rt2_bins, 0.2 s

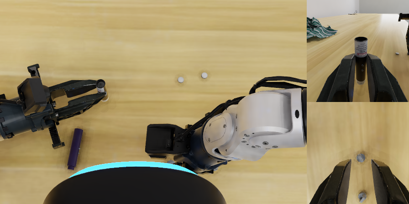R 168 -37 39, 1 37 -93, 100 -8 -2, 23. L 256 70 69, 33 -94 1, -94 -33 1, 12. Camera 0 1 842, 30 -1 -95, 1 -100 1

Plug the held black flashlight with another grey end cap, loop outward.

0 128 128 129 128 128 128 182 128 128 128 128 128 128 255
